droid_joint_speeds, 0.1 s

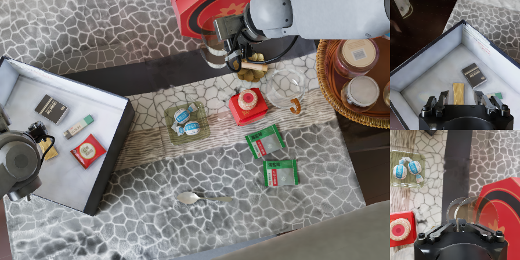R joints 36 57 -116 81 52 -13 -19, 545 -202 153, 23 17 -96, 97 0 23, 3. L joints 12 -32 52 -103 -113 14 -55, 491 282 157, 46 8 -88, 18 -98 0, 44. Camera 124 11 1200, 24 -8 -97, -31 -95 0

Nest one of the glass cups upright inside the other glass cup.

[-0.27, 0.10, 0.02, -0.23, 0.00, 0.09, 0.08, 1.00, 0.00, 0.00, 0.00, 0.00, 0.00, 0.00, 0.00, 0.49]
